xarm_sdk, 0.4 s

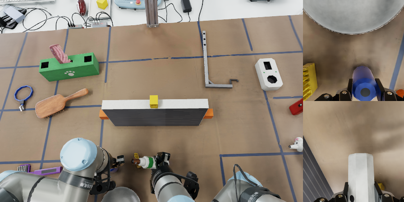R 284 10 79, 46 23 -86, -87 32 -38, 39. L 281 179 50, -1 0 -100, -18 98 0, 37. Camera 203 -18 813, 41 4 -91, -2 -100 -6
right.set_servo_cartesian([283.6, 9.5, 78.9, -155.9, 20.1, -101.5])
right.set_gripper_position(378)
left.set_servo_cartesian([281.4, 179.0, 50.1, -179.8, -0.3, -169.4])
left.set_gripper_position(357)

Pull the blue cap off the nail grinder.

right.set_servo_cartesian([283.7, 9.6, 79.0, -155.9, 20.0, -101.4])
right.set_gripper_position(3)
left.set_servo_cartesian([279.6, 179.5, 44.2, -180.3, -0.7, -169.6])
left.set_gripper_position(4)
